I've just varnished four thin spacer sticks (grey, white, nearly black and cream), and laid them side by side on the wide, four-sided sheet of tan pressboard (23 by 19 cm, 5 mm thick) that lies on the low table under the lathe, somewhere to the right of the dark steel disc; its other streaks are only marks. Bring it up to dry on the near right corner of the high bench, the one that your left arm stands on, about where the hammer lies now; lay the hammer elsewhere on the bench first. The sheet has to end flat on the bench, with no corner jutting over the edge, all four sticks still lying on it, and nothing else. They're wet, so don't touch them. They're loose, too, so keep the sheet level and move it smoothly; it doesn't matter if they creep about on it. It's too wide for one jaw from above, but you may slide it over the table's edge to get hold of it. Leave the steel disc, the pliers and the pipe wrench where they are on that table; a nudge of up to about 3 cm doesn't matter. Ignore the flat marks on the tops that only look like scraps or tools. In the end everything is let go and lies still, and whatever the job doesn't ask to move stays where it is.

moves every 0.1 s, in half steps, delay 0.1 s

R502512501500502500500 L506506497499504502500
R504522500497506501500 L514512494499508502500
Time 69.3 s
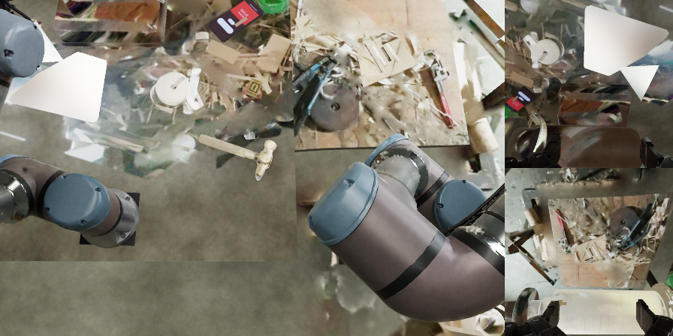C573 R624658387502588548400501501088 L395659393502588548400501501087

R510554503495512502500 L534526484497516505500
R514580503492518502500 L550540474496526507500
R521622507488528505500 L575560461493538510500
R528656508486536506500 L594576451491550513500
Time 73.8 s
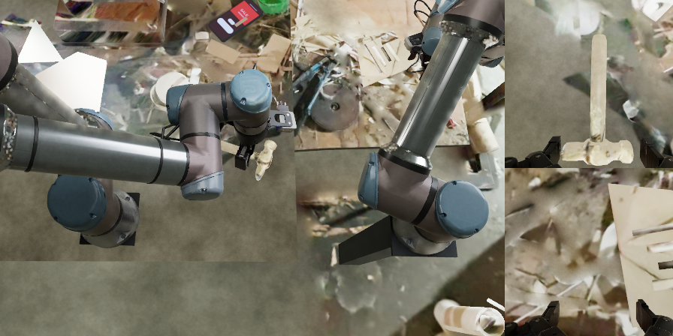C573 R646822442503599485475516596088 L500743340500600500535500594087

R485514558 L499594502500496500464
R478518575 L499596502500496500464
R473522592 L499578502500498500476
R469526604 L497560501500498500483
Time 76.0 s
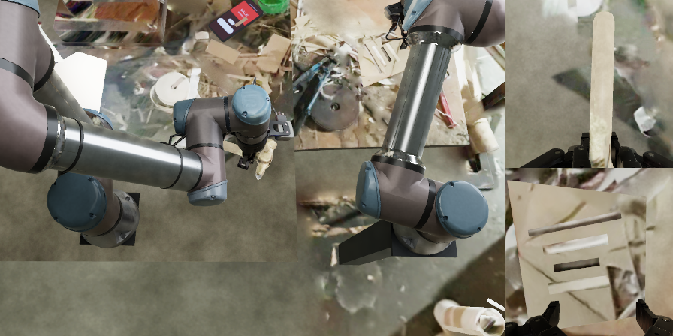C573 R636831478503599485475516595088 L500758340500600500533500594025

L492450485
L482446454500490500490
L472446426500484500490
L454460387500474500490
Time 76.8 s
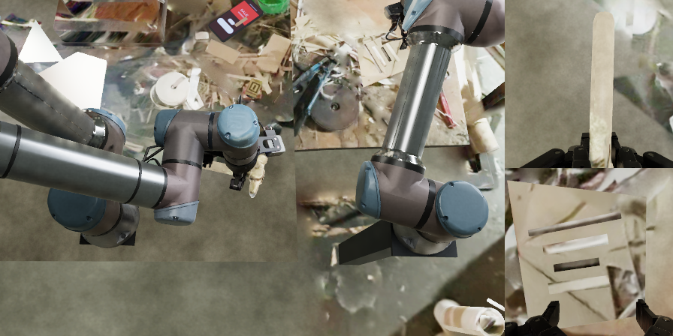C573 R636831478503599485475516595088 L493748322500600500520500598025

L426520329500462500490
L438534361500468500490
L450546390499474502490
R493502501 L466552428499482502490
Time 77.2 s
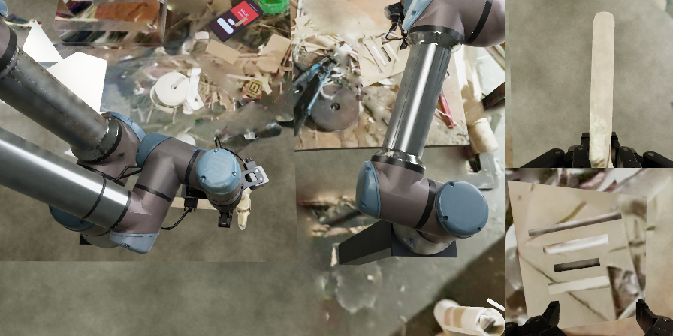C573 R635831478503599485475516595088 L485750302501600500504500600025

R486502501 L479552455500490500490
R466504504 L487544477
R447506506 L492532489
R430508508 L496522495
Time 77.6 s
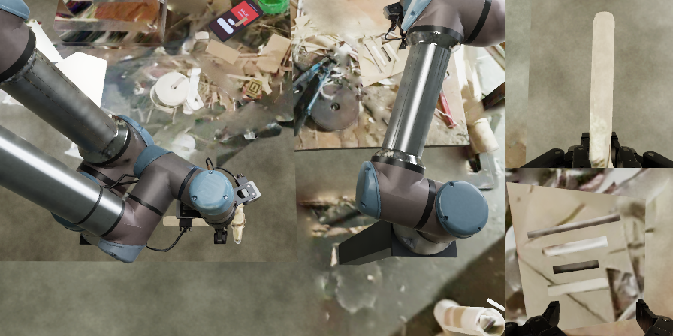C573 R634831478503599485475516596088 L482756295500600500498500600025

R420510509 L496514498
R422514510 L498508499500500500528
R425518510 L498504499500500500528
R442522507 L498502499500500500540
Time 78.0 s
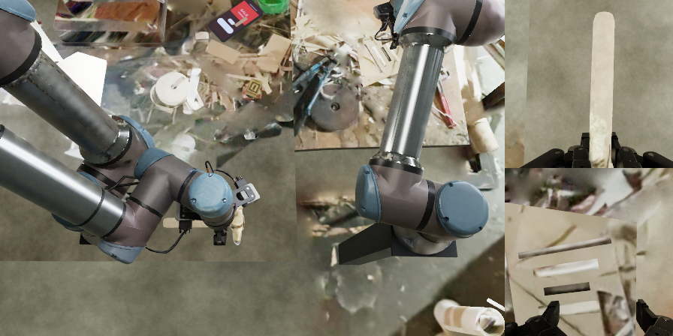C573 R626832479503599485475515596088 L482758295501600500498500600025

R457526504 L498502499501500503540
R474526502 L497482501501500503540
R484526500 L497462501501500503526
R490522502 L500422500500500500520
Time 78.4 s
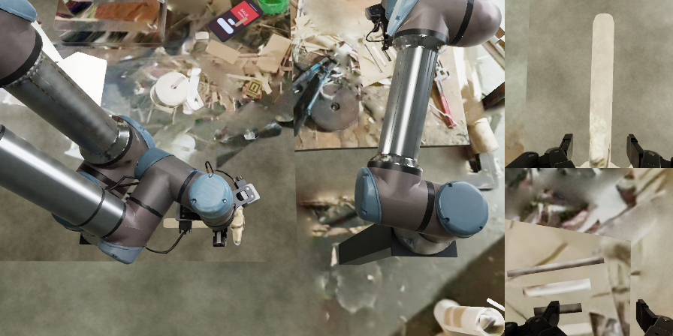C573 R620835480503599485475516595088 L481757295500600500498500600064

R495516502 L500388500500500500518
R496510503 L500382500500500500516
R497506501 L500384500500500500514
R497504501 L499414502500500500506
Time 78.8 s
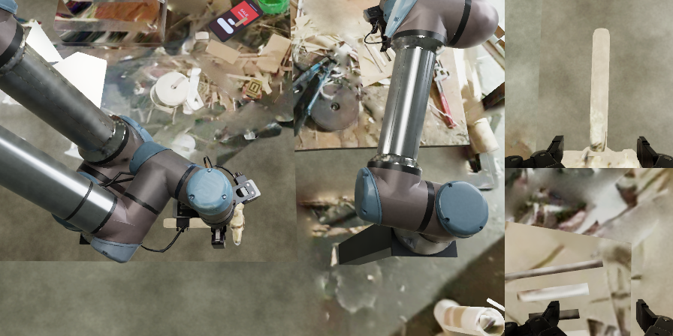C573 R619837480503599485475516595088 L481747295500600500498500600083

L499444502500500500505
L500468500
L500482500
L500490500
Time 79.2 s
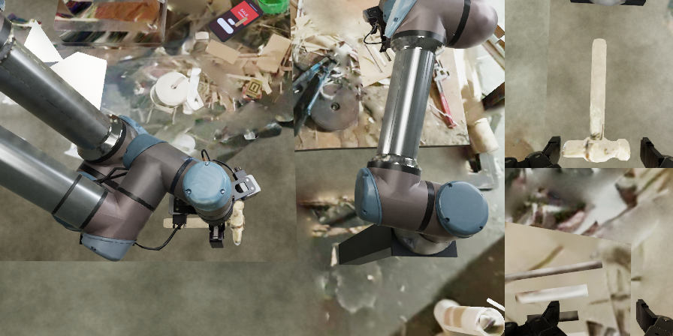C573 R619838480503599485475516595088 L481739295500600500498500600088

L500494500
hold
hold
hold
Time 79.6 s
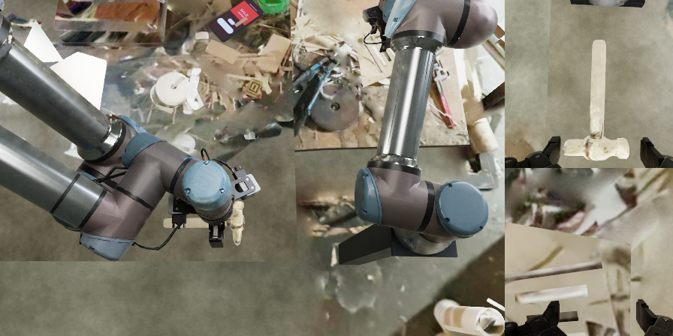C573 R619838480503599485475516596088 L481738295500600500498500600088

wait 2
R502498496
R504498493
R509498480500502500500
R512496470501504498500
R517496455501506498500
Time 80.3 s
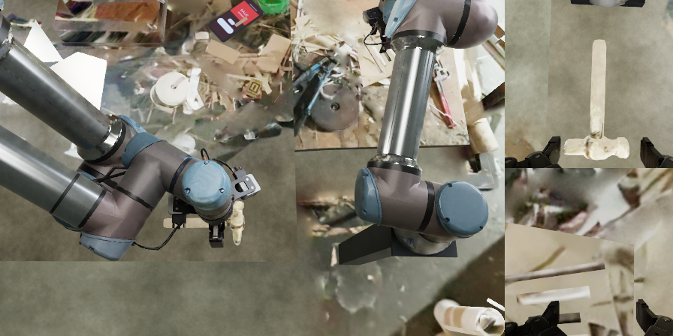C573 R619838479503599485475516596088 L481738295500600500498500600088

R520496445501508498500
R522496437500510500500
R524496434500510500500
R523496431500510500500
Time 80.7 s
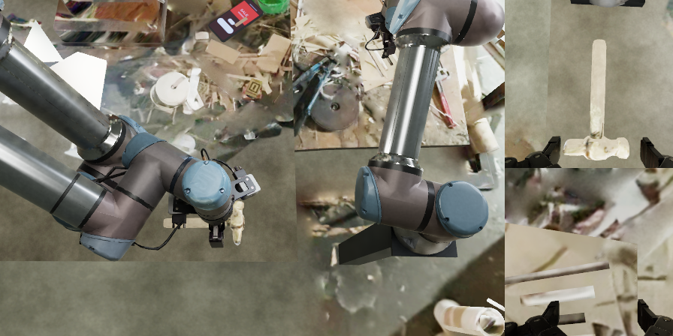C573 R621838472503599485478516596088 L481738295500600500498500600088

R523496428500510500500
R523496428500510500500
R521496427500510500500
R521496427500510500500
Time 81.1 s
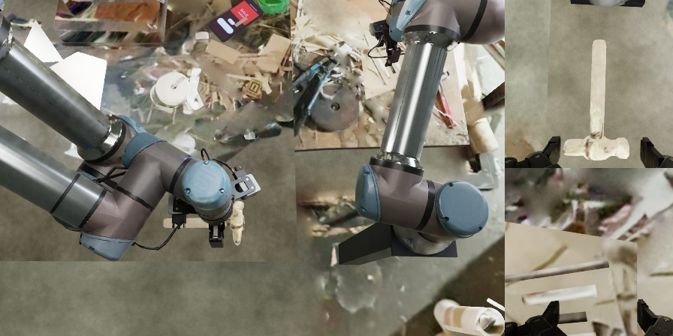C573 R624838464503599484482516597088 L481738295500600500498500600088

R521496427500510500500
R519496426500510500500
R519496426500510500500
R517496425500510500500
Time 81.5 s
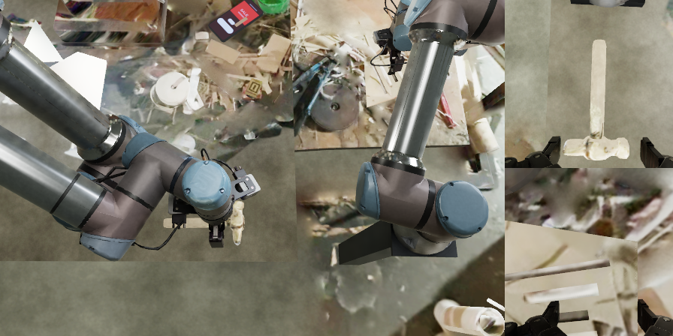C573 R626838455502599484486516598088 L481738295500600500498500600088

R516496427501510498500
R516496427501510498500
R516496427503510499500
R515496426500510500500
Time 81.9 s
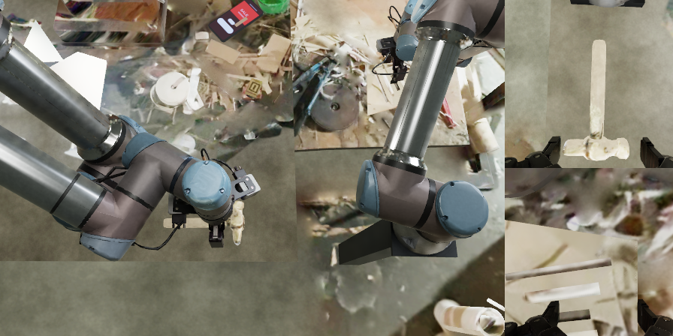C573 R628838446501599484490516598088 L481738295500600500498500600088

R515496426500510500500
R512496427500510500500
R511496429500510500500
R509496441500510500500
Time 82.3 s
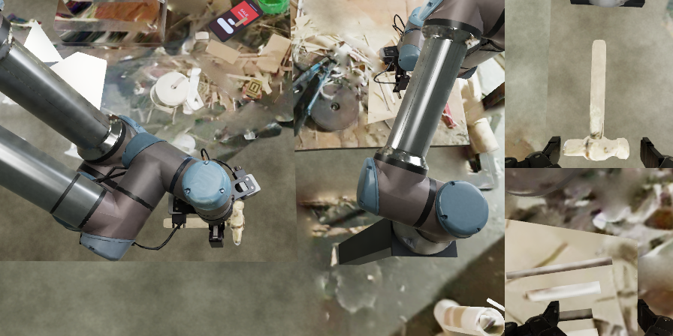C573 R629838437501599484494516598088 L481738295500600500498500600088

R508496452502508501500
R505496469
R505498482
R503498490
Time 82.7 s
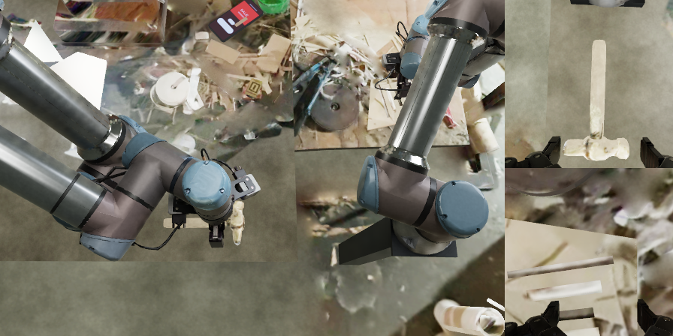C573 R630838430500599484497516599088 L481738295500600500498500600088

R504498497
hold
R502496501
R502496501
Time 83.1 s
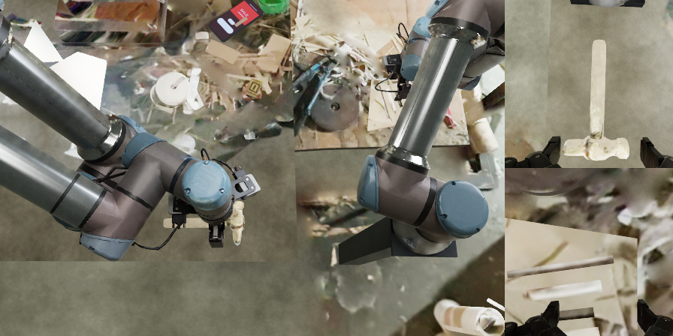C573 R631838430500599484498516599088 L481738295500600500498500600088

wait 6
R500502496
R499502488
R501500473498502499500
R501500460498504499500
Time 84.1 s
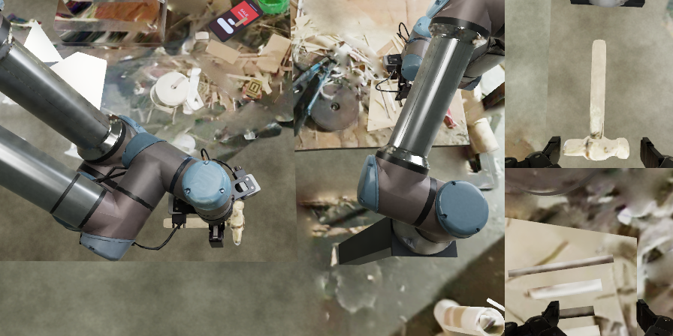C573 R631837429500599485498515599088 L481738295500600500498500600088

R502500449498506499500
R504500441500508500500
R503500436500510500500
R505500432500510500500
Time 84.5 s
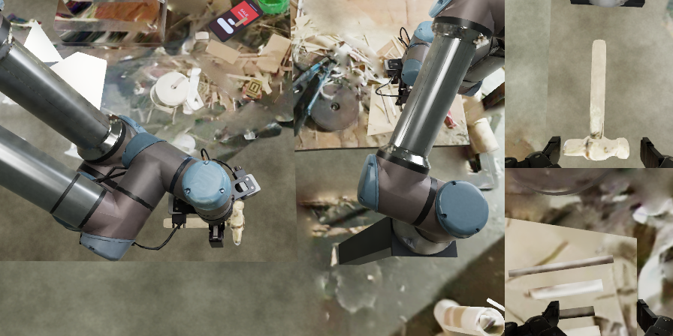C573 R631837424500599484500516599088 L481738295500600500498500600088

R503500431500510500500
R501500430500510500500
R501498430500510500500
R499498429500510500500
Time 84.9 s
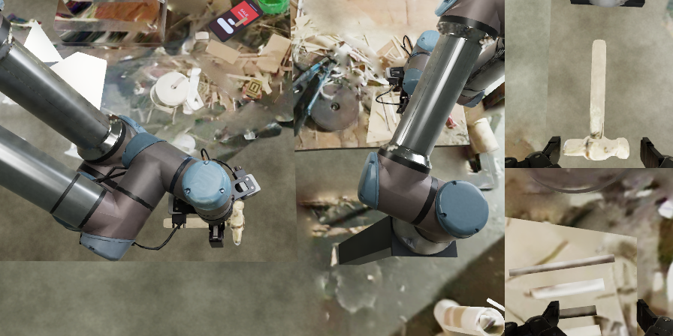C573 R631837416499599484504516599088 L481738295500600500498500600088

R499498429500510500500
R498500431500510500500
R498500431500510500500
R496502427500510500500
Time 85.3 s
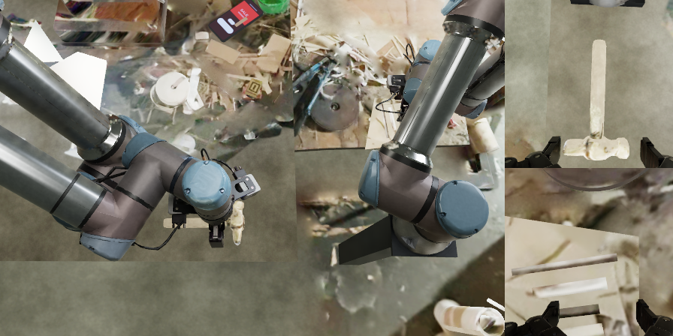C573 R631837408498599485508515599088 L481738295500600500498500600088

R496502432498510499500
R500500500500500500500
R500500500
R502500510
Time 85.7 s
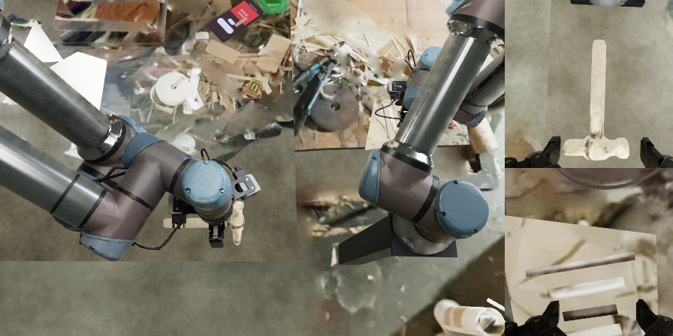C573 R631837403498599485510515598088 L481738295500600500498500600088

R501500512
R500498509
R499500511
R500500509
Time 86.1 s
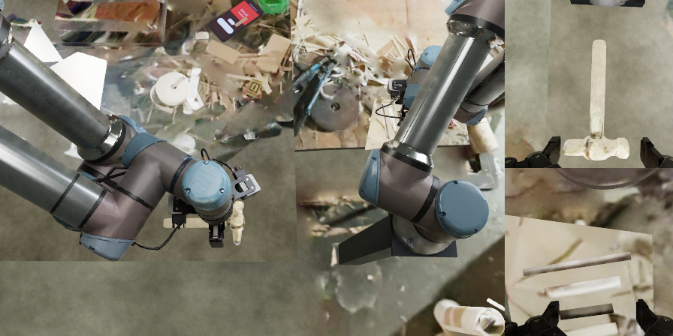C573 R631837404498599485509515598088 L481738295500600500498500600088

R500500509
R501500507
R500500504
hold
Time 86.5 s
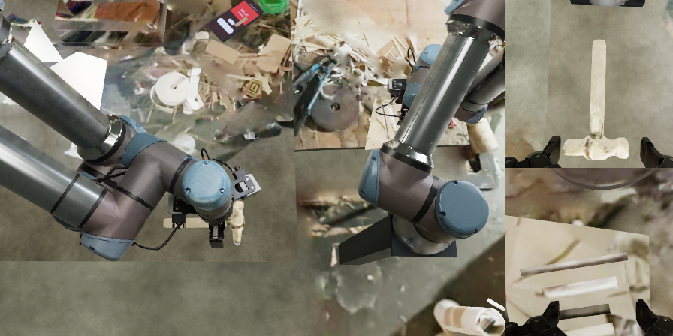C573 R631837405498599485509515598088 L481738295500600500498500600088

hold
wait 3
R500492500
R499486502
R512474507
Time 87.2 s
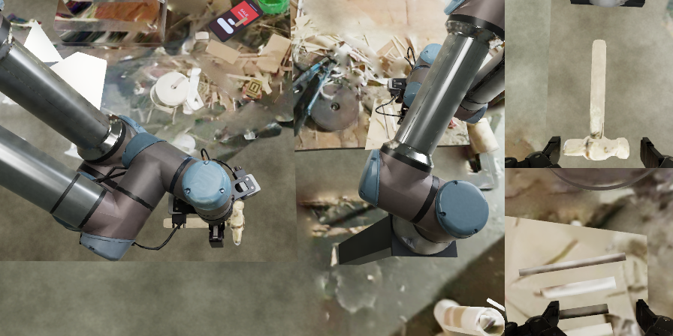C573 R631837406498599485509515598088 L481738295500600500498500600088

R523464512
R544462519498498499500
R565464523
R566470524
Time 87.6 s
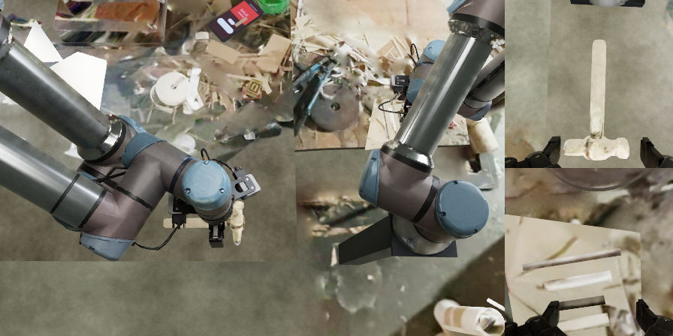C573 R634833407498599485509515598088 L481738295500600500498500600088

R562478520498496499500
R544486515
R529492509
R516496504
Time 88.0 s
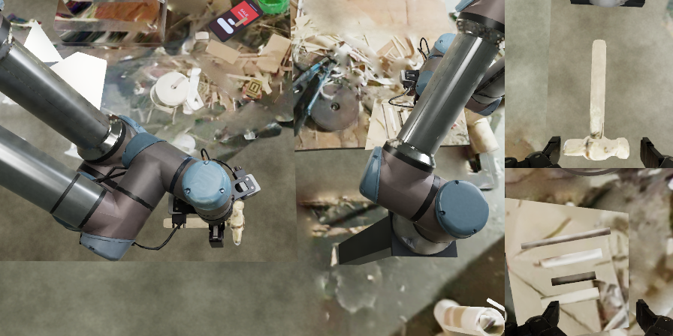C573 R641830409499599484508516598088 L481738295500600500498500600088

R508498502
R504498500
hold
hold
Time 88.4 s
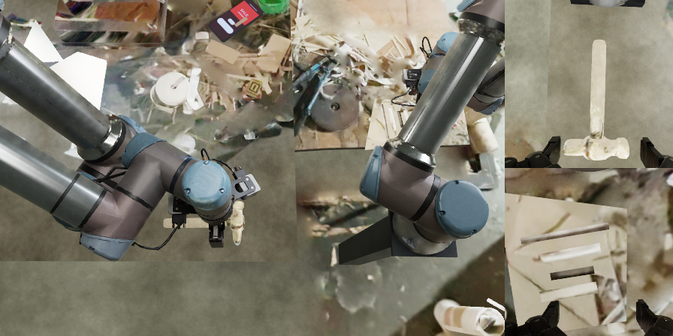C573 R642830410499599484507516598088 L481738295500600500498500600088

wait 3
R493502501
R486504501
R470508502
R455512503
R442516503
R433520503
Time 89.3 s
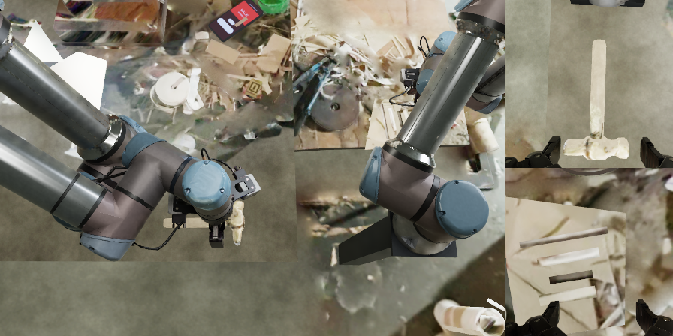C573 R640830410499599484507516599088 L481738295500600500498500600088

R436526502
R443530501
R459532501
R473534499
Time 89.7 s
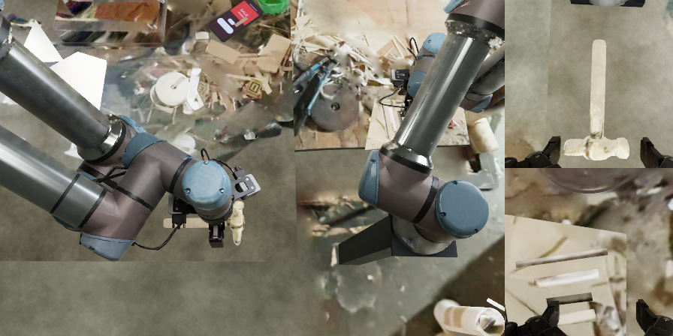C573 R632832411499599484507516598088 L481738295500600500498500600088

R484530500
R491528500
R494522499
R496518498
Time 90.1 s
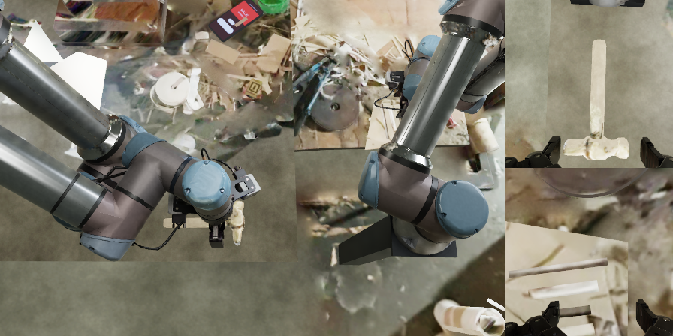C573 R630836411499599484507516598088 L481738295500600500498500600088

R496512498
R496508498
R496506498
R496504498
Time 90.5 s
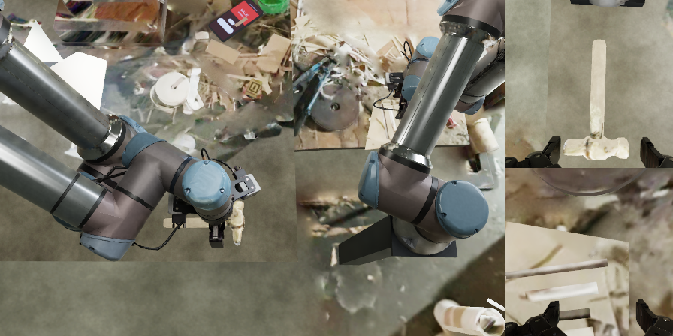C573 R630837411499599484507516598088 L481738295500600500498500600088

R496504498
hold
hold
hold
hold
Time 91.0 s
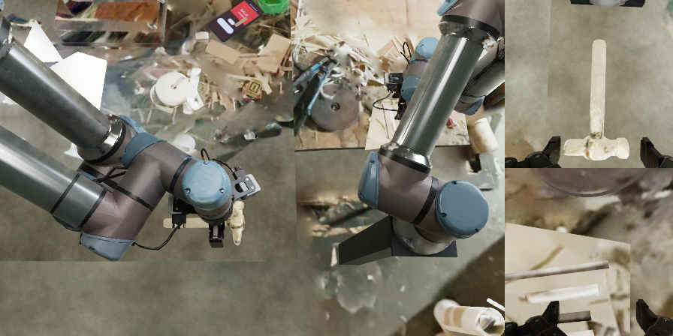C573 R630837411499599484507516598088 L481738295500600500498500600088

hold
R501500498
R500500496
R500500487
R500500475
R500500466500502500500
R501500460
R501498455
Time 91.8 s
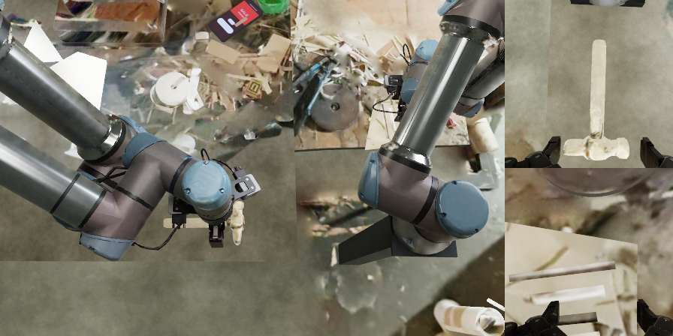C573 R629838408499599484507516598088 L481738295500600500498500600088

R500498453500504500500
R500498453
R500498453500506500500
R500498457
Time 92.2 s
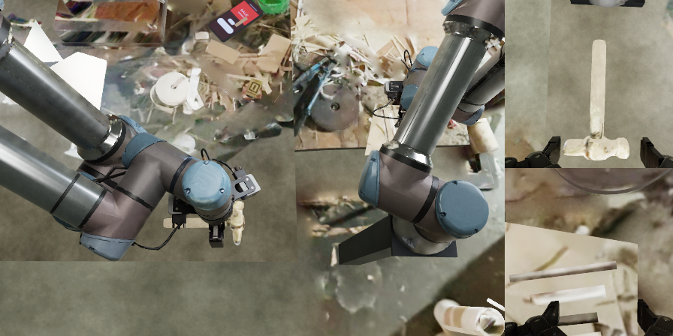C573 R629838403498599484509516598088 L481738295500600500498500600088

R501498460
R500498470 L504498505
R500498479 L508496511500500496500
R499488488 L516492525500500491500
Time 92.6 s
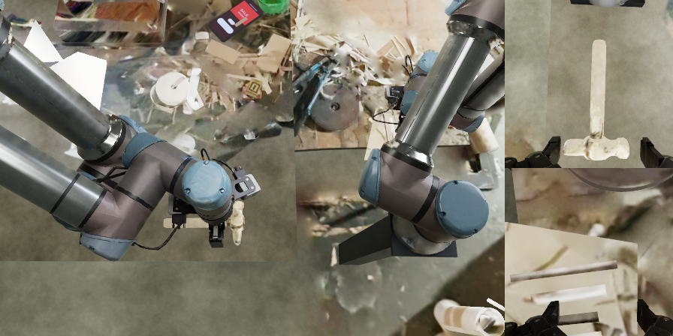C573 R629838398498599484510516598088 L481738295500600500498500600088

R500480496 L526486536500500487500
R504458497504498502500 L538480556500500479500
R506438501507494504500 L548474571500500475500
R511426488518480509500 L559468588501500469500
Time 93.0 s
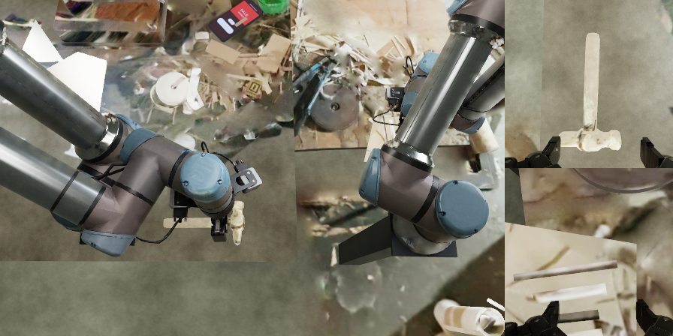C573 R629836397498599484510516598088 L484737299505600500498500600088

R514418474530466516500 L566464601501500464500
R522424450545446526489 L572460611501500460500
R525434432559428534489 L575458615501500460500
R529442416570416539483 L576456617502500458500
